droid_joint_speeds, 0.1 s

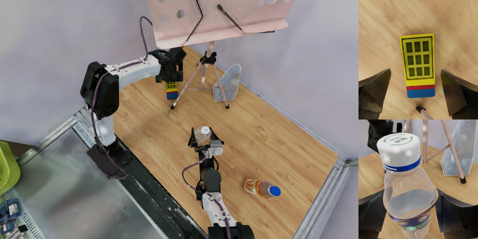R joints 46 110 36 80 0 3, 337 41 147, 69 71 13, 72 -69 -4, 69. L joints 0 115 90 -40 -22 -40, 458 358 76, 38 38 -84, 71 -70 0, 85. Camera 151 -2 750, 24 23 -94, 69 -73 0

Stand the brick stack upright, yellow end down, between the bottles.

[0.01, 0.02, -0.02, 0.04, 0.02, -0.04, 0.67, 0.01, 0.00, -0.03, 0.03, 0.00, 0.01, 0.00]
